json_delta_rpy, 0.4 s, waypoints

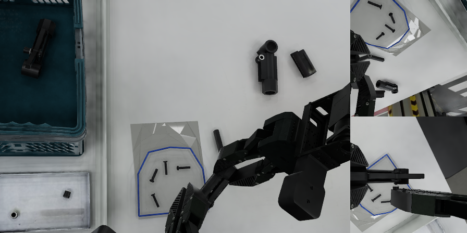R 406 -86 112, -12 36 -93, 53 81 24, 30. L 369 -19 112, 75 -37 -55, 35 -48 80, 10. Camera 295 193 846, 26 -25 -93, -6 -97 24

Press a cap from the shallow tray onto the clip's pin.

{"right": {"position": {"x": 0.1, "y": -0.3, "z": -0.1}, "rotation": {"roll": 0.0, "pitch": 0.1, "yaw": 0.0}, "grip": 0.00}, "left": {"position": {"x": -3.2, "y": -4.6, "z": -1.3}, "grip": 0.00}}
